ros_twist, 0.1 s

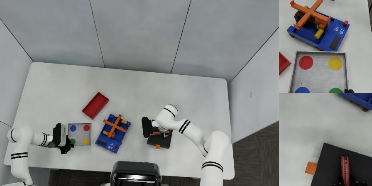R 338 -123 66, 0 0 -100, 98 18 0, 16. L 238 327 89, 4 -39 -92, -100 -9 0, 2. Camera 53 -22 1323, 37 2 -93, 6 -100 0

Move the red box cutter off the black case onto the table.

right_twist: {linear: {x: 0.000, y: 0.003, z: 0.002}, angular: {x: 0.00, y: 0.00, z: 0.00}}
right_gripper: {position: 0.004}
left_twist: {linear: {x: -0.026, y: 0.059, z: -0.117}, angular: {x: 0.02, y: 0.01, z: 0.16}}
left_gripper: {position: 0.000}
